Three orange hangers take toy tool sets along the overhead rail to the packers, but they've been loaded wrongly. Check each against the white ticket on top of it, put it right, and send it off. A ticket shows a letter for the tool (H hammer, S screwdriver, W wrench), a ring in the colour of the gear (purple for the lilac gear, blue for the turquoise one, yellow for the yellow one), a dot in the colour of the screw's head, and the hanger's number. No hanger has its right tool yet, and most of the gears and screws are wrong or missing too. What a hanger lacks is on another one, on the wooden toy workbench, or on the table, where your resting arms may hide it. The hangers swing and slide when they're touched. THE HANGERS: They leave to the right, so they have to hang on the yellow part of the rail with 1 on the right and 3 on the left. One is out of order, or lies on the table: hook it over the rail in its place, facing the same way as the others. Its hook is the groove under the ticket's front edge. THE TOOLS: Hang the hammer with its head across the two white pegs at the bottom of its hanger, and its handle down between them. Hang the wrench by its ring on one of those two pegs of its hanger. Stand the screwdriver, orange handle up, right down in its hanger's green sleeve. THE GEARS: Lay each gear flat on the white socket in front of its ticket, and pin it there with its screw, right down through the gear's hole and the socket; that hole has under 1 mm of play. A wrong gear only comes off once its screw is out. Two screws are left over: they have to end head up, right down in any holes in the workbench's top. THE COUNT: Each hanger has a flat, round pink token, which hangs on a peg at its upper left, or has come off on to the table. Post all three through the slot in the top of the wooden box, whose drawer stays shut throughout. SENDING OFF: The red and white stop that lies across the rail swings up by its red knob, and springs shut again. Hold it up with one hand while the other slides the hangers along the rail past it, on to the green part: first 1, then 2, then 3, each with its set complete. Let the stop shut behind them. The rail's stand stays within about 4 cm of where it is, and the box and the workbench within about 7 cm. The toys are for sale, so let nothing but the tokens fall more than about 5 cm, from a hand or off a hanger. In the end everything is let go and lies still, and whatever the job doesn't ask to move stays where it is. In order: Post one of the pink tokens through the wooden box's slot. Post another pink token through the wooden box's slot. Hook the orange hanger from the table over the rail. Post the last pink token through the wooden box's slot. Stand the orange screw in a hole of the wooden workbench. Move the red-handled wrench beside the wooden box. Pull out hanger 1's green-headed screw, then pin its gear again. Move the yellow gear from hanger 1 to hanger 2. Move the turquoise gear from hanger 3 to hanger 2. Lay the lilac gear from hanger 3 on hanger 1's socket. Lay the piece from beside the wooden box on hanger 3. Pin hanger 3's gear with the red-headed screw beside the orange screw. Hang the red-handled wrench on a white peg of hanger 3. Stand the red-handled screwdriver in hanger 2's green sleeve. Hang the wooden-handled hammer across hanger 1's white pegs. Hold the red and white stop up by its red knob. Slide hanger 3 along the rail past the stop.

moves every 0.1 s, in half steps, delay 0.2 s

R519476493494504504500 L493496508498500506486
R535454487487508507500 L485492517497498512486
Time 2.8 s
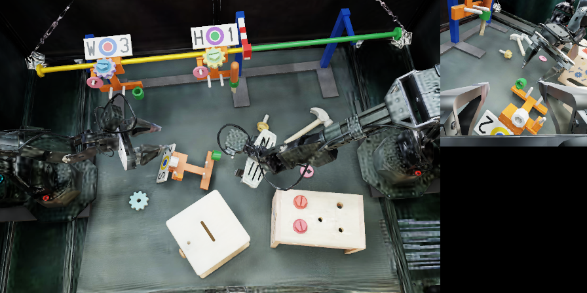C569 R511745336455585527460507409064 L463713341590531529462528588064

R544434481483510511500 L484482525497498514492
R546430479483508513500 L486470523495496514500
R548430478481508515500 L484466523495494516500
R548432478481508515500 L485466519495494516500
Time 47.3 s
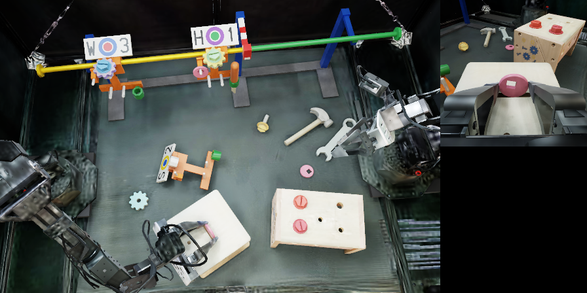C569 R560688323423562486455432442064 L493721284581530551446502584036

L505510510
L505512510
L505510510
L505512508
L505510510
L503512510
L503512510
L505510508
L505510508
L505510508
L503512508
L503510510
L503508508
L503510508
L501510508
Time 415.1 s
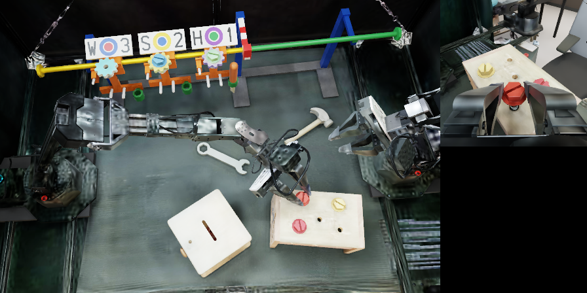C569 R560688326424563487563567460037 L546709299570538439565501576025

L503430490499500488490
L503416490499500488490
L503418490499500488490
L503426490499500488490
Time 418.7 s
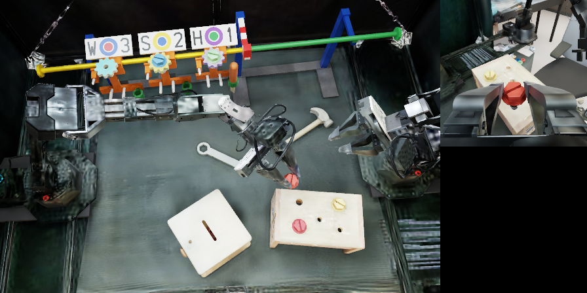C569 R560688326424563487563567460037 L536693307570536438566502575025

L434434545497500492490
L451440536497498490490
L451444536499498490490
L445442536497500492490
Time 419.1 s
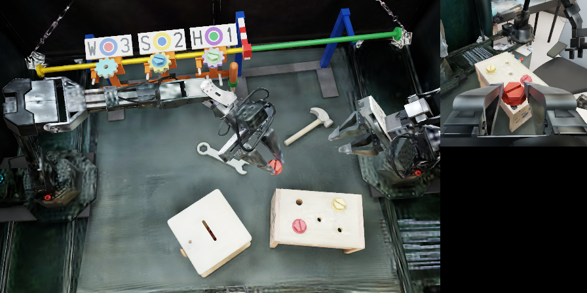C569 R560688326424563487563567460037 L527688314570535437566503575025

L435440543497500492490
L451450534499498492490
L451450534499498492490
L443450536499498492490
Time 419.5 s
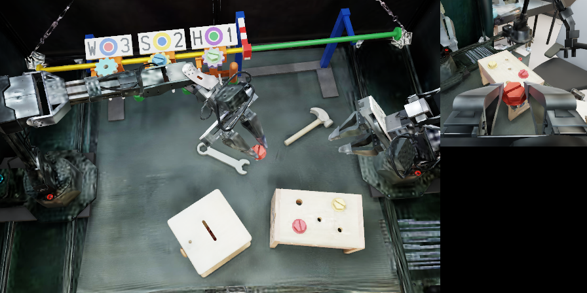C569 R560688326424563487563567460037 L518684321570533437566504575025

L434446545499498492490
L449454534501496492490
L449456532501498492490
L441456532499498492490
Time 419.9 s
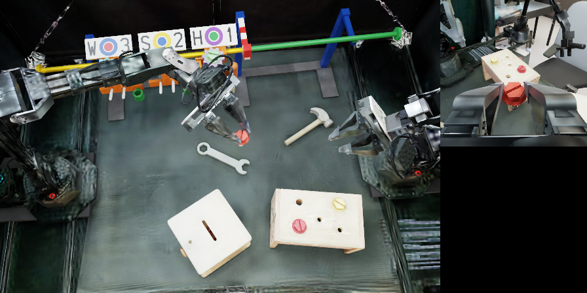C569 R560688326424563487563567460037 L509680328571533438565505576025

L433450543499496490490
L451460532501496492490
L450462530501496492490
L442460530499498492490
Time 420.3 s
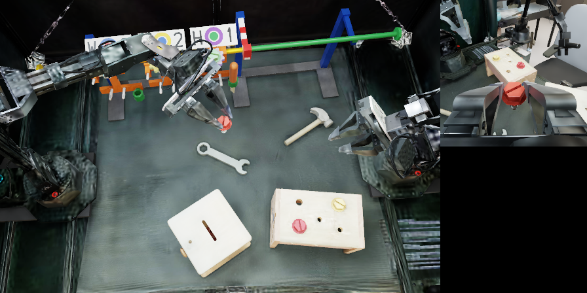C569 R560688326424563487563567460037 L499676335573531439563504577025

L431456539499496492490
L450466528499496492490
L448466526499496492490
L442464528499496490490
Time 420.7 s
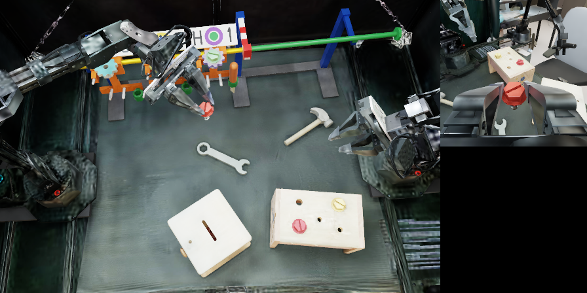C569 R560688326424563487563567460037 L489673341574530440561505579025

L431460537499494490490
L450466528499494492490
L448466524501494492490
L440466524501496490490
